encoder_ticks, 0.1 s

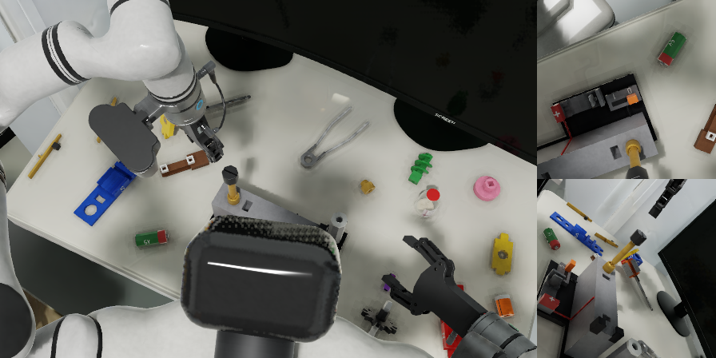R joints -48 113 -79 -115 -79 -77 43, 217 -181 191, 66 63 -41, 68 -28 68, 62. L joints -68 -79 112 96 102 104 -28, 345 127 239, 14 -4 -99, 64 77 6, 38. Camera -44 -20 981, 42 5 -91, 13 -99 0
1500,3338,1152,741,1148,1176,2534,62,1274,1151,3325,3143,3204,3229,1726,38

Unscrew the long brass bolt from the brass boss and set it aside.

1499,3336,1148,740,1149,1179,2533,62,1193,1101,3358,3013,3168,3248,1943,37
